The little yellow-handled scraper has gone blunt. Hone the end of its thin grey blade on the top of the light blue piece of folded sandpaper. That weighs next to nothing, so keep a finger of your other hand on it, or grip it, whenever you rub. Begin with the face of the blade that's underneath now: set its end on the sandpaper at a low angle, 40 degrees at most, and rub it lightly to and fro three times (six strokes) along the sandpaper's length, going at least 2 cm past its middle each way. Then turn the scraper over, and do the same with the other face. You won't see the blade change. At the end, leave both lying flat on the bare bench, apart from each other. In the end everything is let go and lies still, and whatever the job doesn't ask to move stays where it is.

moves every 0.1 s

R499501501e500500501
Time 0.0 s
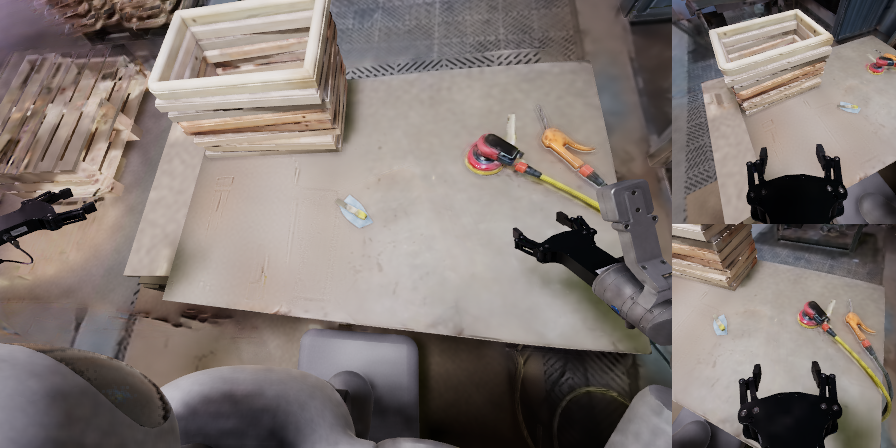C566 R559641298473558577595503531071e548643184 L350608315539559571588499453071e322599197

R496503505500498500500e501501503
R490505510501496501500e501502506
R486507515502495502500e501503508
R481510519502494502500e502503510
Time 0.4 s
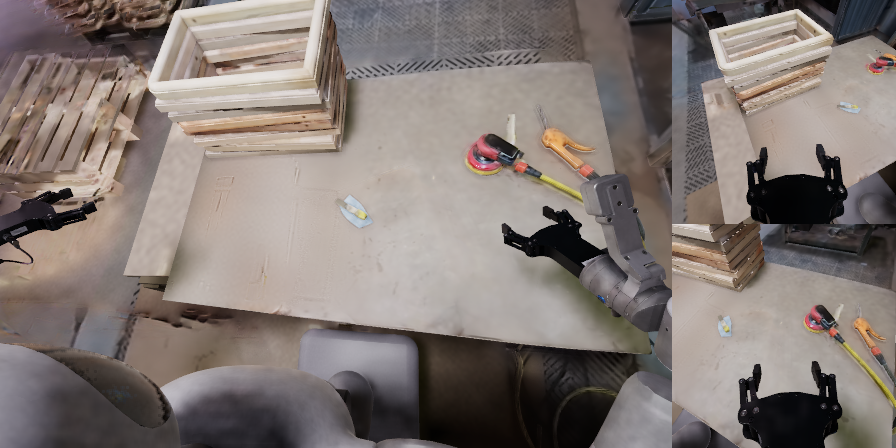C566 R555643302469556577593503535071e549644186 L350608315539559571588499453071e322599197

R476513522502493502500e503503513
R471514525502491502500e503504516
R467515527503490502500e504504519
R463515529504490503500e504503520
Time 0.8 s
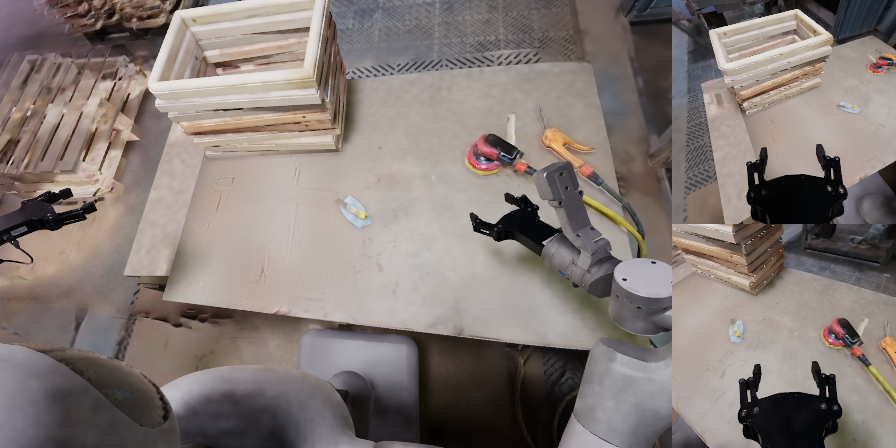C566 R541650313456552573587505548071e550645193 L350608315539559571588499453071e322599197

R459516529503490503500e504503522
R455517529503489502500e504502524
R452517528503489502500e505501524
R452519525503490502500e504500524
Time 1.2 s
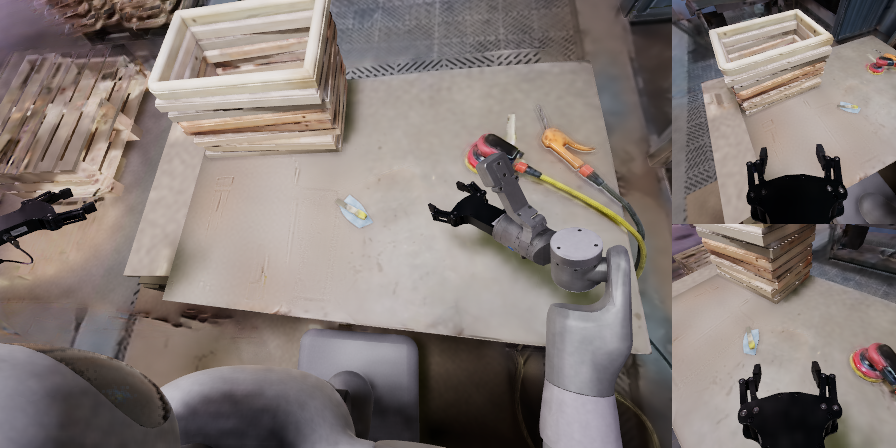C566 R523658325444547568579506561071e552646202 L350608315539559571588499453071e322599197

R451519522503490502500e504499524
R451521520503490502500e504497525
R453522517502491501500e505496525
R456523514501492501500e504495524
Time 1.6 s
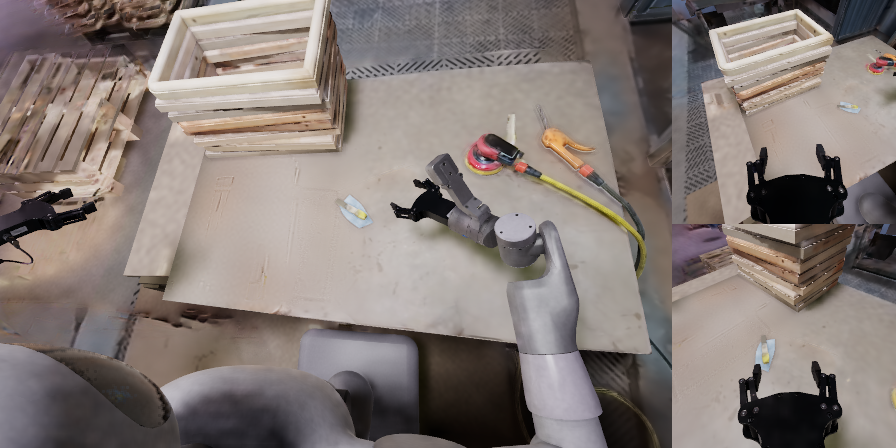C566 R502668332434543561570506572071e553645211 L350608315539559571588499453071e322599197

R459523511502493500500e504494523
R464525508502494499500e504493521
R469526505501494499500e504493521
R474526503500495498500e504492520
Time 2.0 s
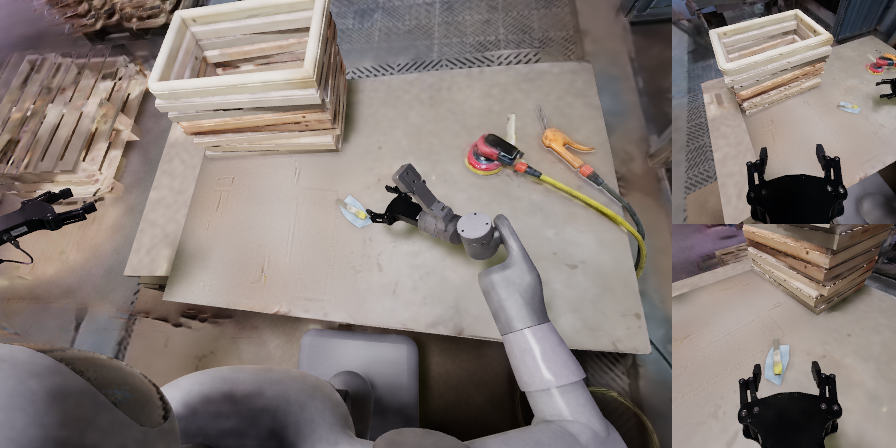C566 R489678334429542556564504577071e555643219 L350608315539559571588499453071e322599197

R480525503500497498500e504492518
R484524502501498498500e503492516
R489524500500498497500e503492514
R493522499500498497500e503492513
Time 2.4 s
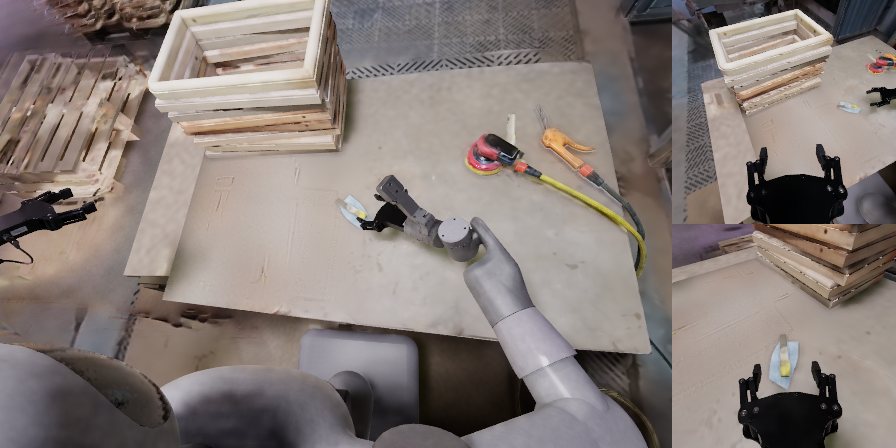C566 R481690334428545553560502580071e556639226 L350608315539559571588499453071e322599197

R497518500e503492511
R499516500500500498500e502493509
R501513500500500497500e502495507
R501509501e501496505
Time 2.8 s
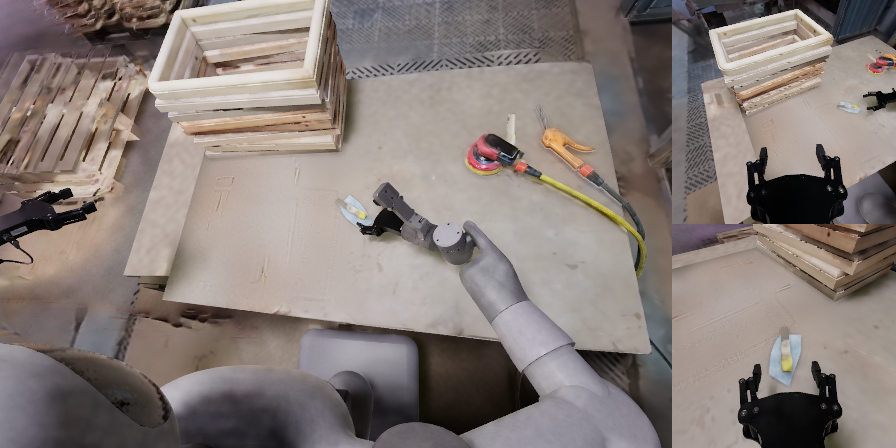C566 R480696334429547553560501580071e557637229 L350608315539559571588499453071e322599197

R502505501e501498503
R501501501e501499501
R501500501
hold
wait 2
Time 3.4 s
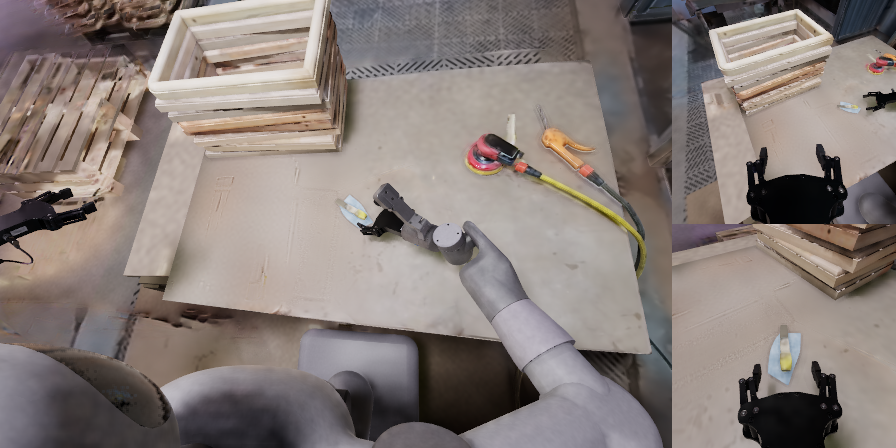C566 R480697334429547553560500580071e557637230 L350608315539559571588499453071e322599197

R497503503500500500464 L500500500500500500460
R494506505500500500464 L500500500500500500460
R491508506501500500476 L500500500500500500460
R491508506501500500494 L500500500500500500460
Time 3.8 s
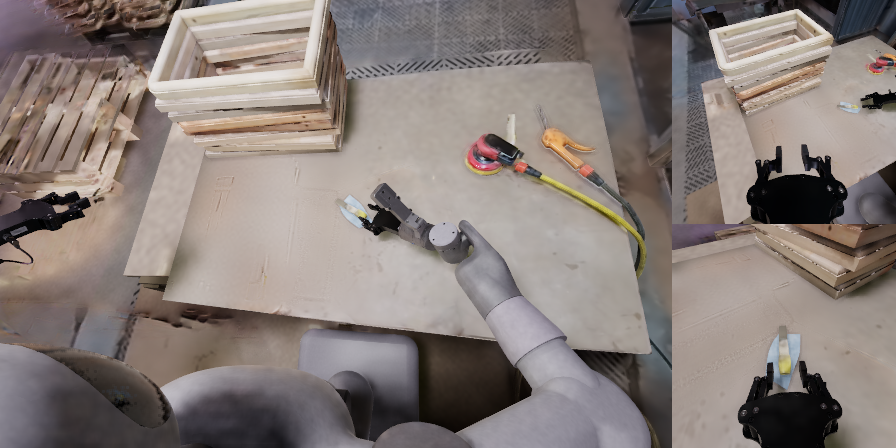C566 R478700336430547553560500580036e555639232 L350608315539559571588499453020e322599197

R491509505 L500500500500500500472
R492509506 L500500500500500500488
R493511505 Le501493497
R493511504 Le501492496
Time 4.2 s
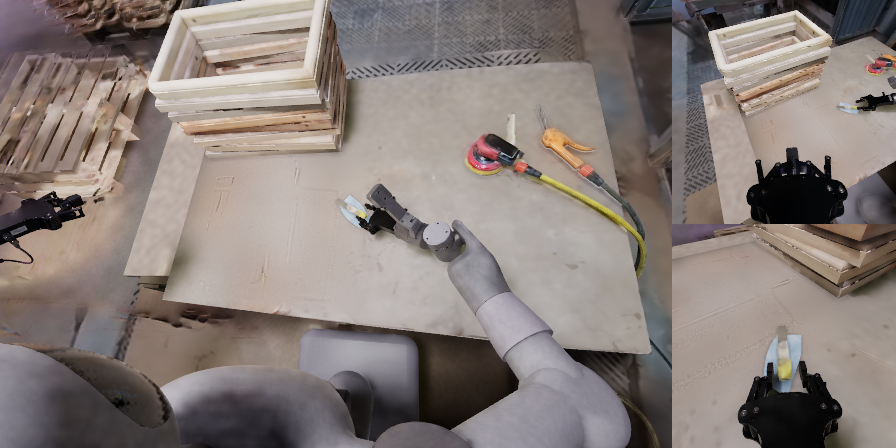C566 R476704338430547554560499580036e551641234 L351608316539559571588499453000e323598196

R493511503 L498502500
R493510503 L500500500
R494508502
R496506501
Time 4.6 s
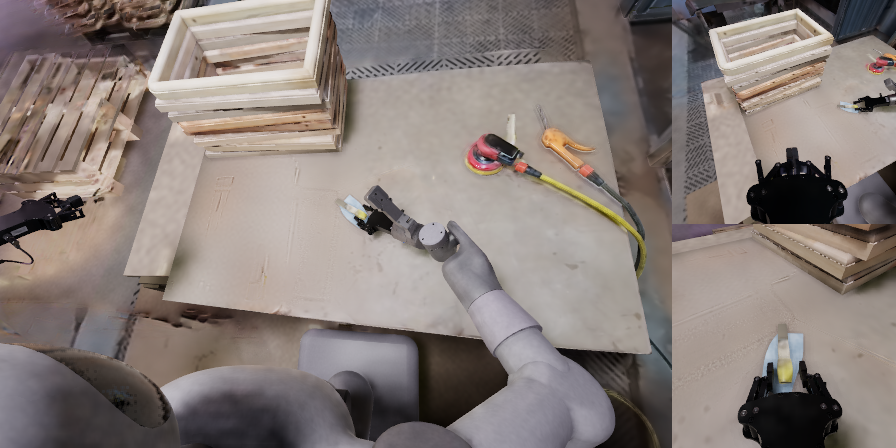C566 R474707339430547554560499580036e549643236 L350608315539559571588499453000e323598196

R497503501500500501464
R498501500500500501464
R498500499500499501477
R499500499500499500480
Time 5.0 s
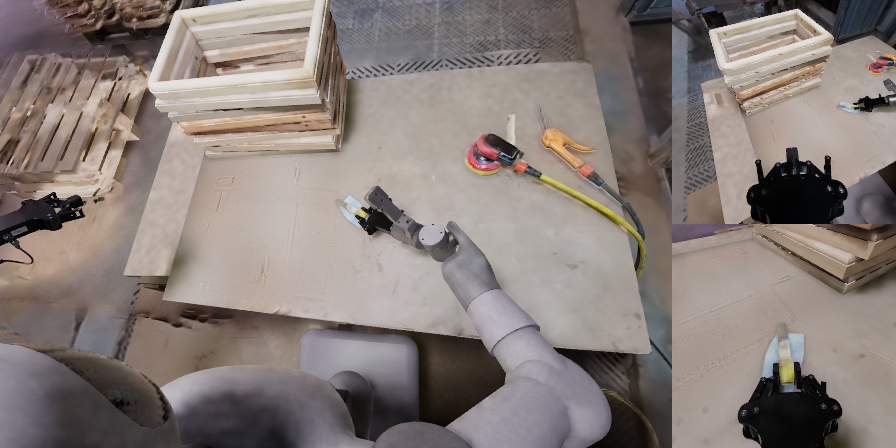C566 R474708340429546553560500580021e548644236 L350608315539559571588499453000e323597196

R499500500500500500480
R499500500500500500480
R499497499
R499494499
R501492500
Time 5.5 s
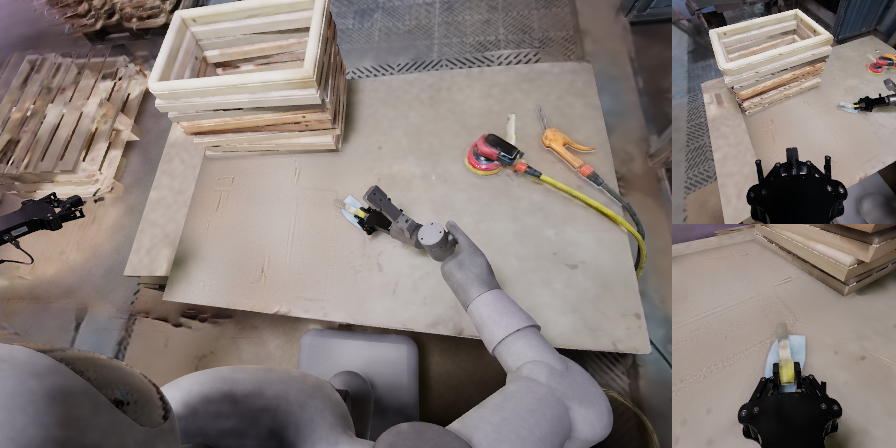C566 R473707339429546553560500580021e549643236 L351608315539559571588499453000e323597196

R502492501
R501492501 Le501494498
R501492501 Le501493497
R501492502
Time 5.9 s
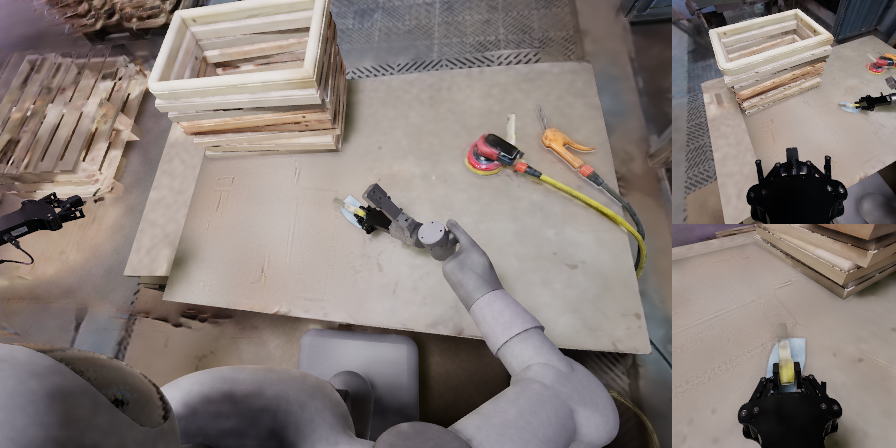C566 R473704339429546553560500580021e550642235 L351608315539559571588499453000e323596195

R502495502
R501495502
R501495501
R501494501
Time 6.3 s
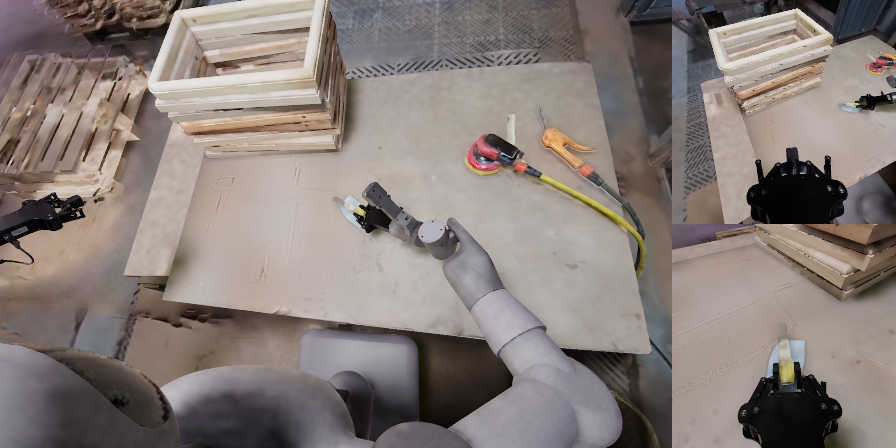C566 R473703339429546553560500580021e550642235 L351608315539559571588499453000e323596195

R502494502
R501494502
R501494501
R501494501
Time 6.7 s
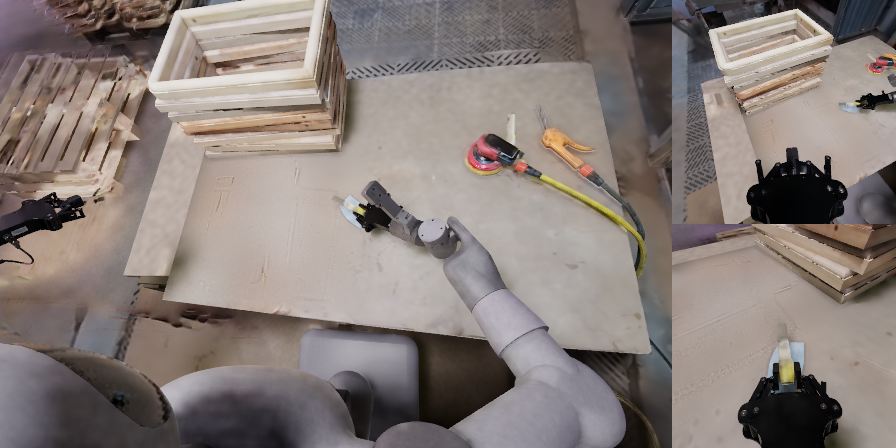C566 R473701339429546553560500580021e551641235 L351608315539559571588499453000e323595195

R502494502
R501494502
R501494501
R501494501
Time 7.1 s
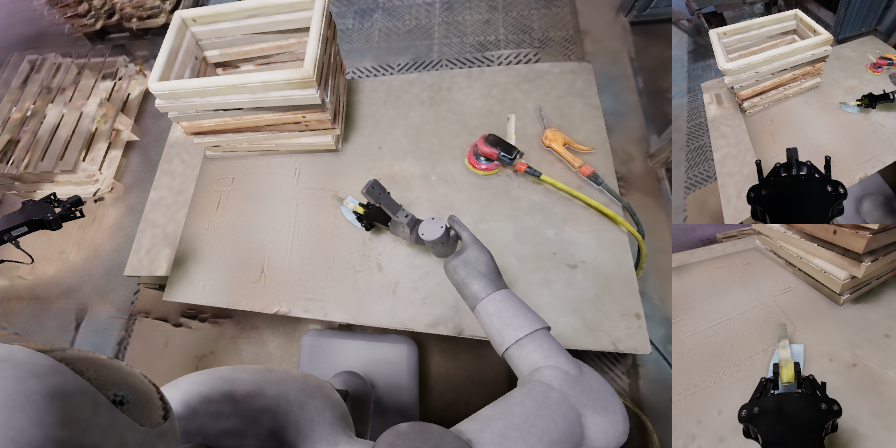C566 R473699339429546553560500580021e552641235 L351608315539559571588499453000e323595195

R501495501
R501497502 Le501495498
R501498502 Le501495498
R501499501
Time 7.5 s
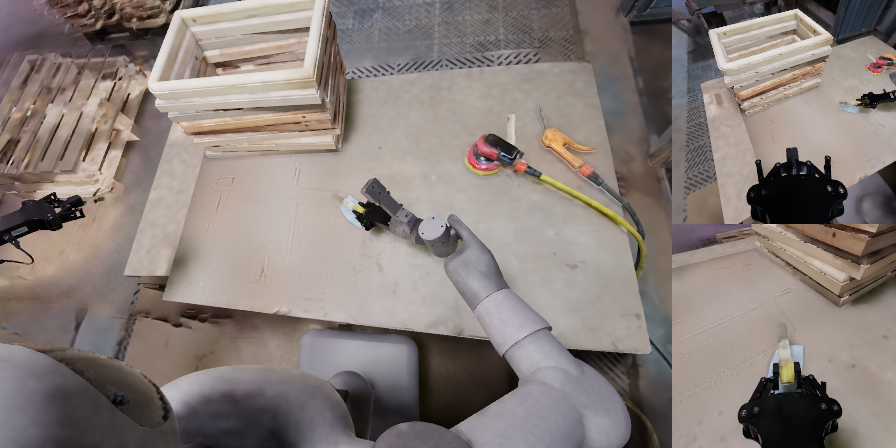C566 R473698339429546553560500580021e552640235 L351608315539559571588499453000e323594195

hold
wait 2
L501501503e499499502
L505505510500502500500e497498509
L513511520500505500500e494498519
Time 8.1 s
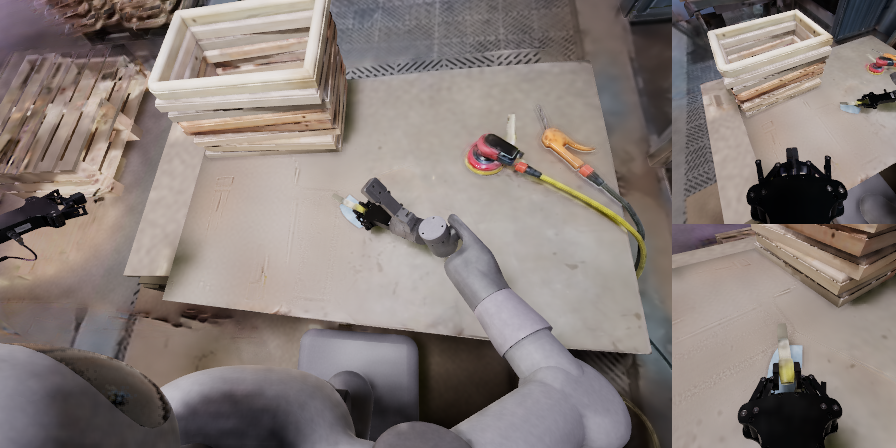C566 R473698339429546553560500580021e552640235 L352609318540559570587499451000e322594198

L520520529500507499500e491498529
L527528536500508499500e491499537
L535536540499510499500e492499545
L544544542499511499500e494501553
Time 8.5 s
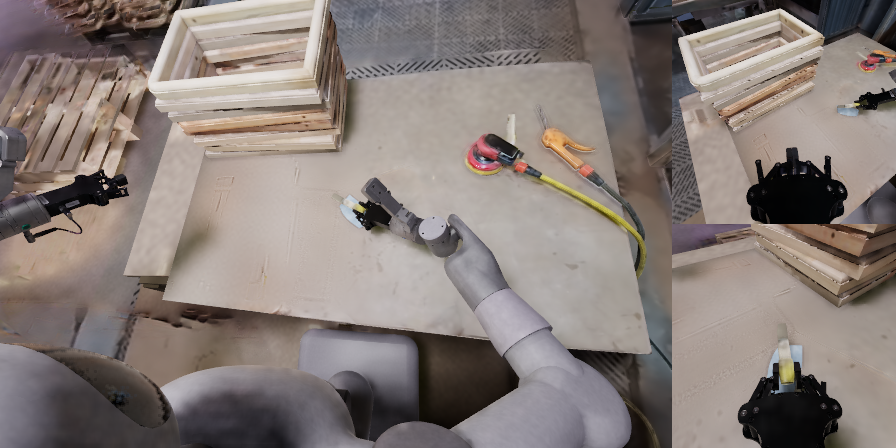C566 R473698339429546553560500580021e552640235 L364621334549558565581499441000e319594214

L552552542499511499500e498503558
L561558538499512499500e503506562
L568563533499513499500e509509565
L574571524498513499500e516512565
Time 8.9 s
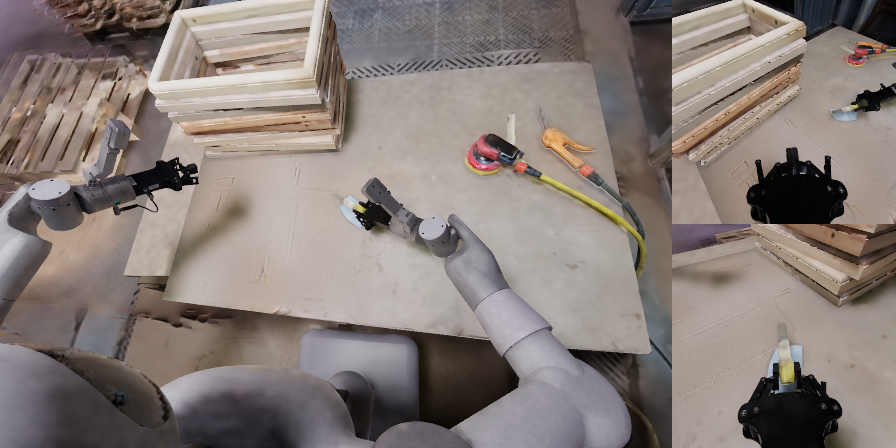C566 R473698339429546553560500580021e552640235 L385640348558557558571498430000e320596235

L578574514498513499500e522515564
L580573505498513500500e528518560
L580571496499513500500e533520555
L580566487500513500500e536521549
